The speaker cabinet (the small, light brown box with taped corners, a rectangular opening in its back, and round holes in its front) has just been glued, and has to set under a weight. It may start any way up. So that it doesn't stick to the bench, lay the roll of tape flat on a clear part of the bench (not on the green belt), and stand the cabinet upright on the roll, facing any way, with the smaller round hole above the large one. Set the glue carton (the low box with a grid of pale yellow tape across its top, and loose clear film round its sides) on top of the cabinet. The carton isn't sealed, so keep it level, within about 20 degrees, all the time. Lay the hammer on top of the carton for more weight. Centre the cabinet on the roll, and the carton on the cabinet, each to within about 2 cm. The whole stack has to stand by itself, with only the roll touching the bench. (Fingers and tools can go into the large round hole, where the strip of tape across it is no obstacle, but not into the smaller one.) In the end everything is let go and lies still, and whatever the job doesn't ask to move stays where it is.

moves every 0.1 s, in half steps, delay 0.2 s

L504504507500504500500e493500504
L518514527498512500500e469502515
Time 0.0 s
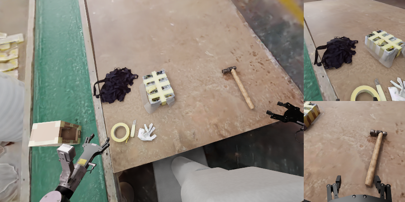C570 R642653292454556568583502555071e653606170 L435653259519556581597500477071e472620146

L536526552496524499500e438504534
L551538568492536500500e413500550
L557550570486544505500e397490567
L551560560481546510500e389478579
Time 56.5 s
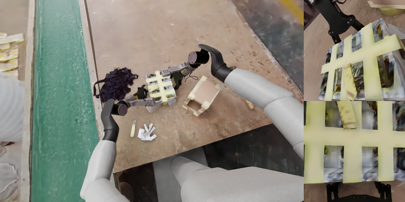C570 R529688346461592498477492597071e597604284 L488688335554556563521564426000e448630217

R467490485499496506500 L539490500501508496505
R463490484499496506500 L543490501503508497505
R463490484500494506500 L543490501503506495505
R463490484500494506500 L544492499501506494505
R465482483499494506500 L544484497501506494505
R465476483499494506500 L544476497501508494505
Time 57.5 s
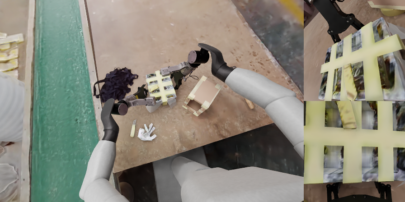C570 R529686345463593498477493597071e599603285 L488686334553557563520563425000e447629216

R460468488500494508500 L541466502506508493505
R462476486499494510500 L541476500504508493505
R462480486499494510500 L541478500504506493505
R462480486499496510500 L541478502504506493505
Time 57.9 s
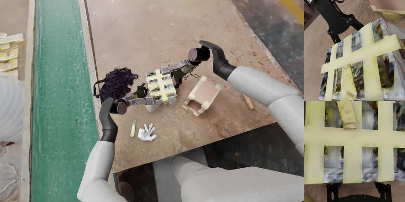C570 R529683346463593498477493597071e600602285 L488684334553557563520563425000e446628216

R462482486500496508500 L541480500504508493505
R461482484498496508500 L541480500503508495505
R461484484498494508500 L541480500503508495505
R461484484500494508500 L541480502506508493505
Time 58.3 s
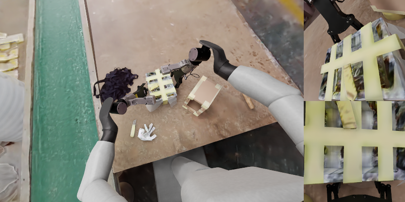C570 R529683346463593498477492597071e600602285 L488683334553557563521563425000e446628216

R462482486500496508500 L541480500506508493505
R462482486500494508500 L541480500504508493505
R461482484500494508500 L541482500503508495505
R463484484500494508500 L541482500504508493505
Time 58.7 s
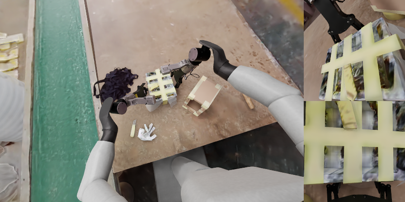C570 R529683346463593498477492597071e601602285 L488683335553557563521563425000e446628216

R464464481498494508500 L541458500506508493505
R465444477498494508500 L541434502506508493505
R466416479500496508500 L540408504506510493505
R468402480500496508500 L538398503505510495505
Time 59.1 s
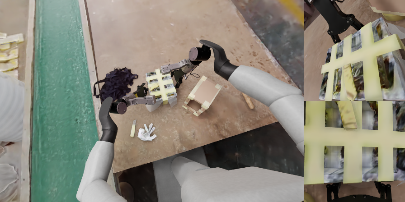C570 R529680345463593498477493597071e603600286 L488680334553557562520563425000e445627216

R469394482500496508500 L538390503507510496505
R472396481498496508500 L539392502508510494505
R472396481500496508500 L539392502506510493505
R474396481500496508500e518442511 L537394501505510495505
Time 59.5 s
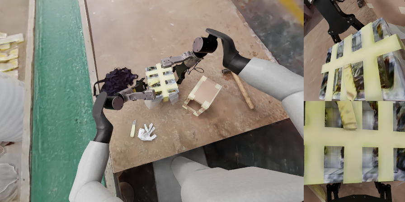C570 R530663344463593499480493598071e609593288 L489663334554557561519563425000e441623216

R474396479500494508500e514438510 L537394499507510496505
R478398482501494504500 L540392498505512495505
R483402477501496504500 L545394495505512495505
R490402475501496504500 L547394493507510496505
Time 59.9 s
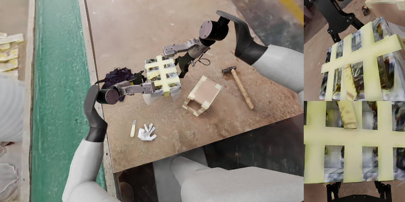C570 R531645344463593499481493598071e614584289 L489646335555558560517562424000e438619217

R504408468499494506500 L562404483505510495505
R516414463500494506500e546440491 L572410477505510495505
R528428455500494506500e559440486 L584424470505510495505
R540440454501494502500 L594432464505510495505
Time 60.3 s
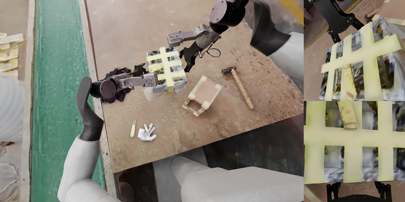C570 R536630341462592500483493598071e621576288 L494631333556558560517563424000e437616220

R527462459500494502500 L582454469505510495505
R513478466497494503500 L566470475503510495505
R506484468497494503500e524472487 L559480478503508497505
R506484468499494504500e524466485 L559480478503508497505
